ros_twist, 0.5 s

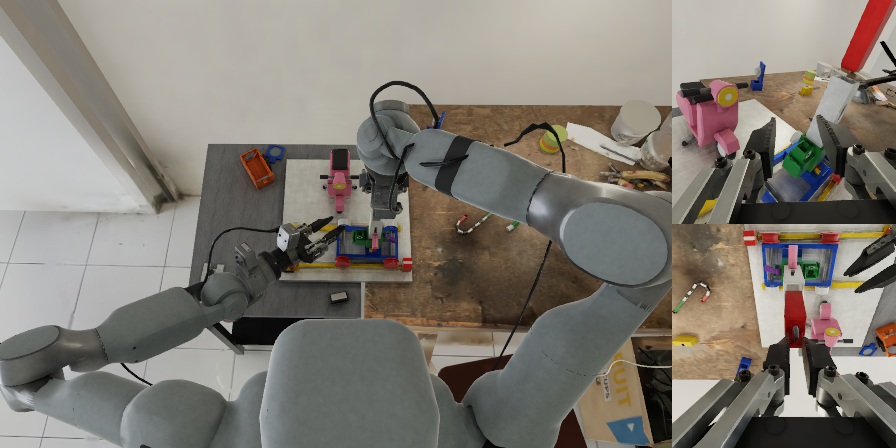R 472 -72 302, 25 -1 -97, 2 100 0, 14. L 458 23 172, 62 -76 -19, -70 -64 31, 36. Camera -7 4 1229, 40 2 -91, 1 -100 -1

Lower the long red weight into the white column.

right_twist: {linear: {x: -0.003, y: 0.002, z: -0.017}, angular: {x: -0.01, y: -0.01, z: 0.00}}
right_gripper: {position: 0.000}
left_twist: {linear: {x: 0.000, y: 0.000, z: 0.000}, angular: {x: 0.00, y: 0.00, z: 0.00}}
left_gripper: {position: 0.036}
